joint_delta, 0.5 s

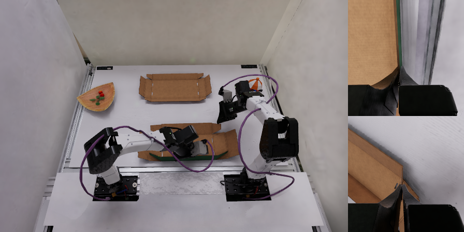R joints 3 95 65 -44 -33 -13, 305 -200 69, 20 56 -81, 41 -79 -45, 2. L joints -67 95 60 -33 11 20, 122 -14 32, -1 -42 -91, -100 -2 2, 3. Camera -181 18 937, 51 1 -86, 0 -100 -1

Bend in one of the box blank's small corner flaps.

R624309320662723695498 L498502504504486502497
